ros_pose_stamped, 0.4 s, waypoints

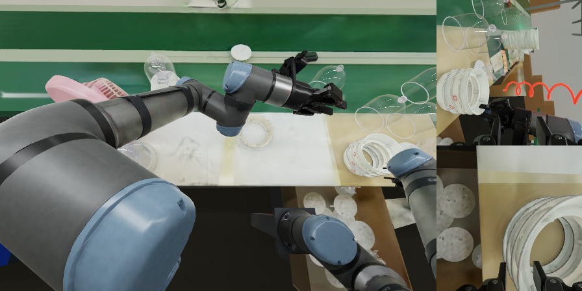R 197 -619 116, 25 0 -97, 97 -1 25, 32. L 343 -331 319, -11 -96 -27, -12 -26 96, 40. Camera 77 2 758, 33 -1 -94, 0 -100 1
right_pose: {position: {x: 0.1973, y: -0.6193, z: 0.1155}, orientation: {x: 0.704, y: 0.699, z: 0.091, w: 0.087}}
right_gripper: {position: 0.0317}
left_pose: {position: {x: 0.3431, y: -0.3313, z: 0.3188}, orientation: {x: 0.793, y: -0.082, z: -0.008, w: 0.603}}
left_gripper: {position: 0.0405}

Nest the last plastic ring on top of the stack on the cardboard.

right_pose: {position: {x: 0.1866, y: -0.6201, z: 0.1598}, orientation: {x: 0.704, y: 0.699, z: 0.091, w: 0.088}}
right_gripper: {position: 0.0311}
left_pose: {position: {x: 0.3431, y: -0.3313, z: 0.3189}, orientation: {x: 0.793, y: -0.082, z: -0.007, w: 0.604}}
